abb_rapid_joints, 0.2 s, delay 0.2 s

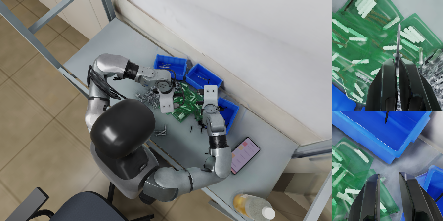R joints -75 -44 42 3 73 62 -12, 382 -58 66, 60 34 -73, 61 -78 13, 16. L joints -110 60 -95 -15 -21 15 -64, 266 57 70, 2 -21 -98, -68 71 -17, 4. Camera 30 -128 881, 23 20 -95, 67 -74 0
T_ROB_R: MoveAbsJ [-75.3,-44.0,42.3,2.5,72.6,61.7,-12.2], vmax, fine, tool0;
T_ROB_R: g_MoveTo 15.7;
T_ROB_L: MoveAbsJ [-109.6,60.3,-95.0,-14.8,-20.6,14.9,-63.5], vmax, fine, tool0;
T_ROB_L: g_MoveTo 3.8;

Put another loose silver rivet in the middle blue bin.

T_ROB_R: MoveAbsJ [-64.0,-51.6,34.1,-13.9,82.2,63.0,-20.3], vmax, fine, tool0;
T_ROB_R: g_MoveTo 17.4;
T_ROB_L: MoveAbsJ [-108.3,58.2,-94.1,-3.5,-17.5,14.4,-58.2], vmax, fine, tool0;
T_ROB_L: g_MoveTo 0.0;
